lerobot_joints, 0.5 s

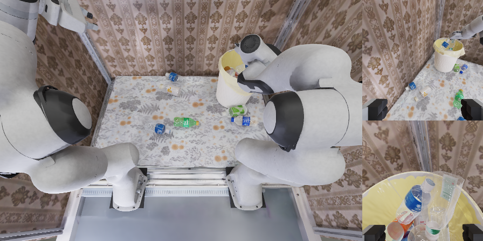R joints -27 -18 23 -146 -46 158 132, 515 -351 352, 52 -41 -75, -73 -67 -15, 77. L joints 18 -20 5 -112 -47 95 133, 478 355 600, 34 -66 -66, -89 -46 1, 77. Camera -169 6 952, 49 2 -87, 0 -100 -3
{"right_j1.pos": -27.2, "right_j2.pos": -17.8, "right_j3.pos": 22.7, "right_j4.pos": -145.5, "right_j5.pos": -46.1, "right_j6.pos": 158.2, "right_j7.pos": 131.6, "right_grip.pos": 99, "left_j1.pos": 17.5, "left_j2.pos": -19.7, "left_j3.pos": 5.1, "left_j4.pos": -111.8, "left_j5.pos": -46.7, "left_j6.pos": 95.3, "left_j7.pos": 133.0, "left_grip.pos": 98}

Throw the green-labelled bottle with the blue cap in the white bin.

{"right_j1.pos": -27.1, "right_j2.pos": -17.7, "right_j3.pos": 22.7, "right_j4.pos": -145.5, "right_j5.pos": -45.9, "right_j6.pos": 158.2, "right_j7.pos": 131.4, "right_grip.pos": 100, "left_j1.pos": 17.5, "left_j2.pos": -19.7, "left_j3.pos": 5.1, "left_j4.pos": -111.8, "left_j5.pos": -46.7, "left_j6.pos": 95.3, "left_j7.pos": 133.0, "left_grip.pos": 100}
